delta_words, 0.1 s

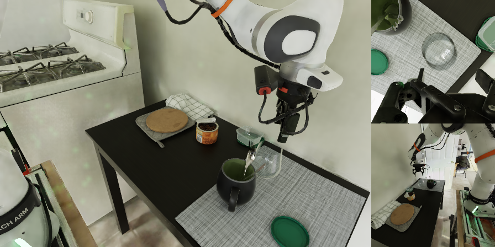R 272 358 505, 0 100 3, 24 -3 97, 87. Camera 520, 0 54 84, 100 -1 0

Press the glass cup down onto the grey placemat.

R left 8 up 1 near 7 tipnear 2 cw 1 open 1
